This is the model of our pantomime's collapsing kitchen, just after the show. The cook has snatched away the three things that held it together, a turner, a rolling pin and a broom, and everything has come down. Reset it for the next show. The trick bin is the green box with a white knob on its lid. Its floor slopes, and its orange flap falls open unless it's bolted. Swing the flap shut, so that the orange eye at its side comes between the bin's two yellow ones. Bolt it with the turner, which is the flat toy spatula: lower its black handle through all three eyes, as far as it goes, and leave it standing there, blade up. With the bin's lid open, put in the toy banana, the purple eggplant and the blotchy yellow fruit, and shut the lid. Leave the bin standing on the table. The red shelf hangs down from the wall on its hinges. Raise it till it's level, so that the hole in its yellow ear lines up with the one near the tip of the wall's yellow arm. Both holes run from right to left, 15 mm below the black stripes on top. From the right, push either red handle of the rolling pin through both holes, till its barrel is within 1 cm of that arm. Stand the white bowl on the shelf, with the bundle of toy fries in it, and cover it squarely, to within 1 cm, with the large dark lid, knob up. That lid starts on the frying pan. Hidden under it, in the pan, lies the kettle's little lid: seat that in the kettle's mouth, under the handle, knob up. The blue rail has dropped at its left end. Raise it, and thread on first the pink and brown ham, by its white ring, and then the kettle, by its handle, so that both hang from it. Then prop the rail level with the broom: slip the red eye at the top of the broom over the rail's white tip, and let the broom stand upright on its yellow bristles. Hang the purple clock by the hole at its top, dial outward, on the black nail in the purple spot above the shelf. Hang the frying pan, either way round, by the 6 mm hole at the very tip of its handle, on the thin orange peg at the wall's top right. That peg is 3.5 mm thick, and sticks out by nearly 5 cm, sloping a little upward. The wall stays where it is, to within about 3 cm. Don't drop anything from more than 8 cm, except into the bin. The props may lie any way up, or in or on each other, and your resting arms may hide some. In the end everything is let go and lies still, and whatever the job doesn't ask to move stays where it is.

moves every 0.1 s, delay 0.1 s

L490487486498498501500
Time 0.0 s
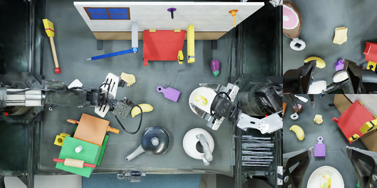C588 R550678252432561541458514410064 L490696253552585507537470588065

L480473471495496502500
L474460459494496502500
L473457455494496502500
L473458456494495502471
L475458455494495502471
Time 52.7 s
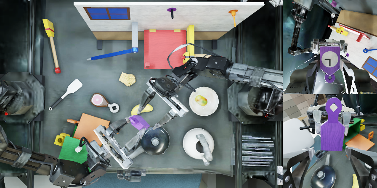C588 R509663231435520426565464433062 L503655231571498570436540566046

R534496506501500499500
R530497502
R530499497 L506498512499497504490
R533501489 L511496524498492507490
R533501486 L514495532497490507490
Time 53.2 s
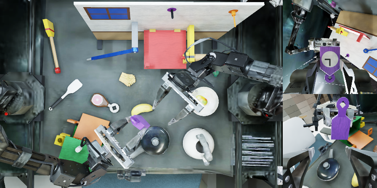C588 R521662231436521426565464433062 L504655232570500571434538565046

R534502484 L515494535496489507490
R536503484 L515494535496489508490
R533503485 L514495532496489508490
R533503485 L514494534495489508490
R535504483 L515495536495489509490
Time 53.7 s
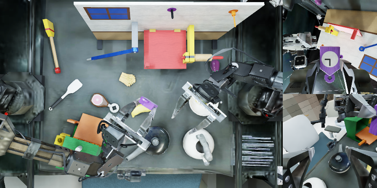C588 R538661224436521426566466433062 L511653248556513582419530550046

R533505484498501498500 L514495534496490508490
R520505491 L514494536496490508490
R508505497 L514493537495490508490
R502505500 L513493537495490507490
R500505501 L513494538495490507490
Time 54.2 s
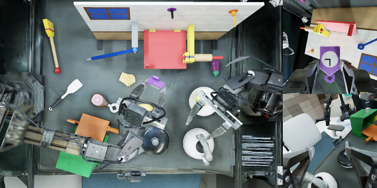C588 R546661219436521426566465433062 L517651264540524588409520536046

R500504501 L512493539495490508490
R499503501 L512493537495491507490
R499503501 L510492539495491506490
L510492539495492506490
L508492537496492506490
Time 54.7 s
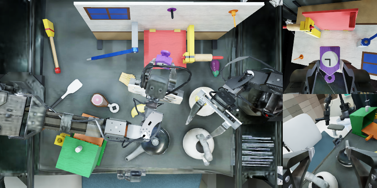C588 R546662220436521426564463433062 L522650281525534591403509523046

L506493525497495503490
L504494520497496502490
L504494516497497502490
L504494516497497502490
L502493517498497501490
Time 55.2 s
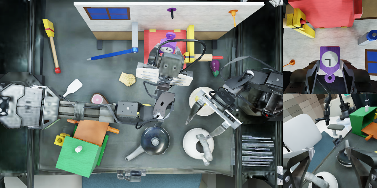C588 R546662220436521427564463433062 L524649290517538591401503517046

L501493515498497500490
L501493512
L501492509499499500490
L501494509
L501493509499499500490
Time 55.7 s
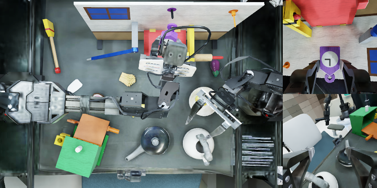C588 R546662220436521427564463433062 L525649295512541591401500514046

L501493509
L501493507
L500493503
L500493501
L500493501
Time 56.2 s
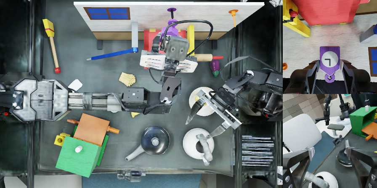C588 R546662220436521427564463433062 L525649297511541590401500512046

L500493500
L500493500
L500494500
L500495500
L500495500
L500496500
L499497500
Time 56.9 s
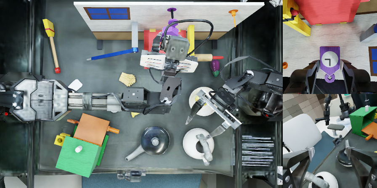C588 R546662220436521427564463433062 L525648297512541590401500513046

L499497500
L499497501
L499498501
L499498501
L499497501
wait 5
L500502502
L499504504501500500490
L498505508
L499506510
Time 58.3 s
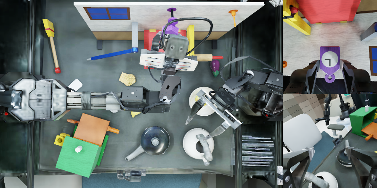C588 R546662220436521427564463433062 L525648298512541590401501513046

L499506511
L499506511
L500505507
L499504507
L499504507
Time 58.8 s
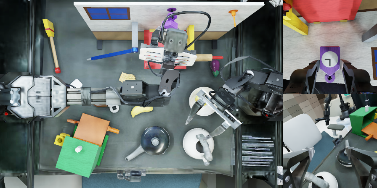C588 R546662220436521427564463433062 L525649302512541590401501513046

L499505508
L499505508
L499503506
L499502504
hold
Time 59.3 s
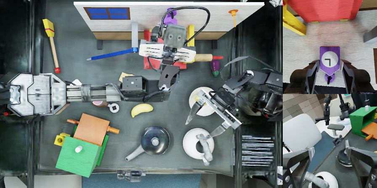C588 R546662220436521427564463433062 L525650305512541590401501513046

hold
L500502499
hold
L500502500
L500503500
L500502499
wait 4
L500501499500500500518
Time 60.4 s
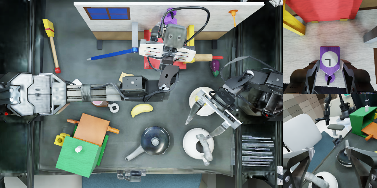C588 R546662220436521427564463433062 L525651305512540591401501513046

L500501499500500500518
L501501499500500500516
hold
hold
hold
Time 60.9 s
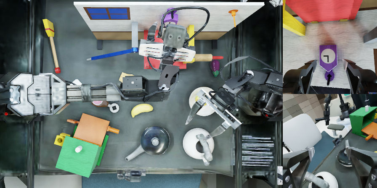C588 R546662220436521427564463433062 L525651305512540591401501512062

hold
R492504500500501498500 L498497486
R483509501499503495500 L496495471
R480510500499504494500 L496494463
R477508500499504494500 L490498460496502502500
R475508500499504493500 L482503462493503505500
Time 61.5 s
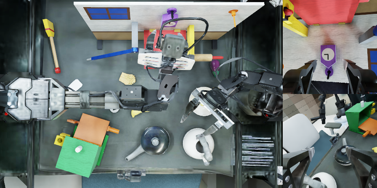C588 R541667220434525430558458430062 L523650295512541590401501513062

R477507500499504494500 L480504470492503505500
R475508500500505494500 L475511477490504507500
R473509499499505494500 L470518481487505509500
R477507499499504495500 L474517487488505508500
R477507498499504495476 L473518487487505508500
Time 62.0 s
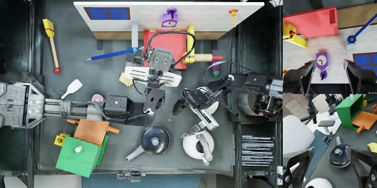C588 R532672221432532434548451427062 L514653286512555583402495517062

R474508499499505494476 L469522487486506510500
R477507497500504495485 L472521489488505509500
R476507498500505495500 L470522490488505508471
R475508497499505495500 L467525491486506509471
R477507497499504495500 L469522493487505508483
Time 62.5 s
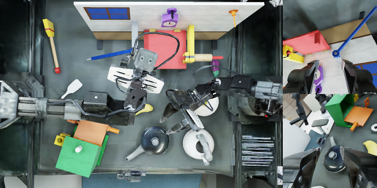C588 R521679221430539440535445424039 L501661279512572568405488529036

R476506497500505496500 L468523492487505508500
R475508497500505495500 L465526490486505509500
R476507496500505496500 L467525490487505509500
R476506496499505496500 L466526490487505509500
R475506495499505496500 L465527490487505509500
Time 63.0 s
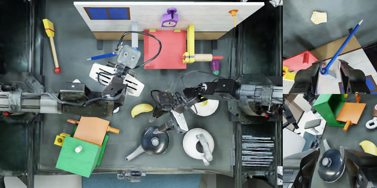C588 R512685221429545446522441422039 L487668275509585552409485539034

R475506495500505496500 L465527489487505508500
R476506495500505496500 L464528489486504508500
R475506495500505497500 L464528488486504508500
R475506495500505497500 L463529488486505508500
R476506494500505497500 L462529488486505509500
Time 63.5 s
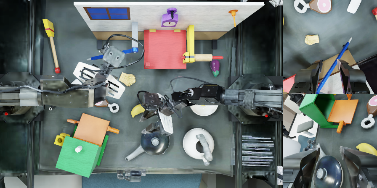C588 R504691220429551452510439421039 L474676270505593536414486549034

R476504494500506498500 L462529487486504509500
R477504494500506498500 L462529486486504509500
R484499494500503499500 L473523491490502506500
R484498494500503499500 L473523490490503506500
R482499494501504499500 L468525488489504507500
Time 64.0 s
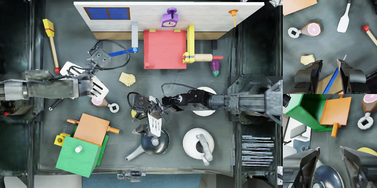C588 R496697219429556458498438421039 L460684265499598518420489559034

R480501493502505498500 L463528486487504508500
R484498492501503500500 L471523490490502507500
R485496493502503500500 L471523490490502507500
R484495494502505500500 L467525487488503507500
R484496492503505500500 L464527486487503508500
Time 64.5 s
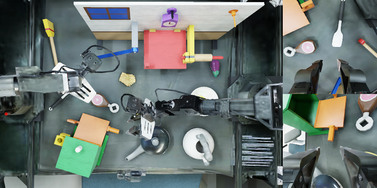C588 R490701219429561466487441420039 L447692260493600504425493566034

R486494492502503501500 L470522488489501507500
R488493493502503501500 L474520489491501506500
R488492494502503501500 L475519489491501506500
R489491493502503501500 L477518490492501506500
R490491493 L480516492493501506500
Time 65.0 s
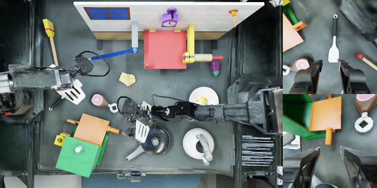C588 R487704217429565472480444420039 L437698256488599492428497570034

R491490494501501502500 L483514493494500505500
R492490494 L485512493495500505500
R492489494 L486511494495500505500
R492489494501500502500 L486511494495500505500
R492488494 L487511494495499505500
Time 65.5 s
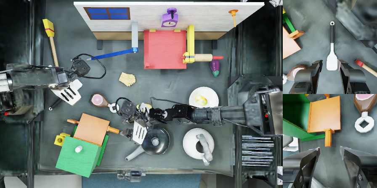C588 R486705217429566474477444420039 L433700255486598488430499572034

R493488493501500503500 L487511493496500505500
R493489494501500503500 L488510494496500504500
R493487494501500503500 L490509495497499504500
R494487494500499503500 L493508496497499503500
R494487494500498503500 L494507497498499504500
